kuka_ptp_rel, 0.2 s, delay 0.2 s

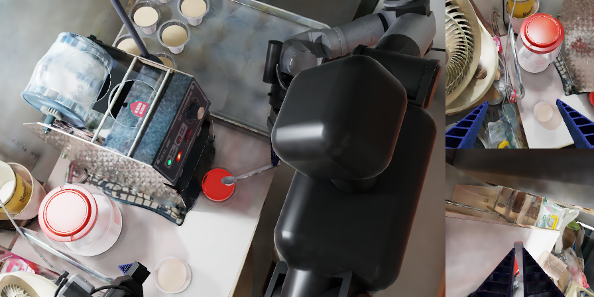R joints 9 -60 17 -133 -87 67 91, 128 -113 80, -21 66 -72, -40 61 68, 13. L joints 35 91 60 -136 92 67 64, 352 322 314, 58 -15 -80, -25 -97 0, 103. Camera 139 238 1221, 11 -28 -95, -93 -36 0

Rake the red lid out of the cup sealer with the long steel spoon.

R: PTP_REL {A1 1.36, A2 -1.95, A3 -2.31, A4 0.40, A5 -0.75, A6 0.23, A7 -2.61}
R: GRIP(0.0)
